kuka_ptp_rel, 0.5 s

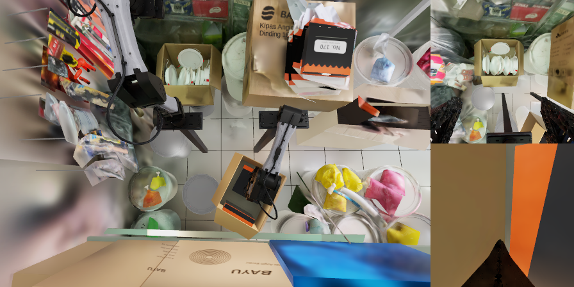R joints 161 195 105 -29 -5 -82, -201 -173 -403, 45 -23 -86, -76 41 -50, 0. L joints 11 77 99 -84 7 11, 277 268 310, 46 -3 -89, -3 -100 1, 94. Camera -259 4 850, 18 7 -98, 1 -100 -7

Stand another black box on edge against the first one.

R: PTP_REL {A1 0.20, A2 -2.33, A3 -6.16, A4 14.55, A5 0.98, A6 0.81}
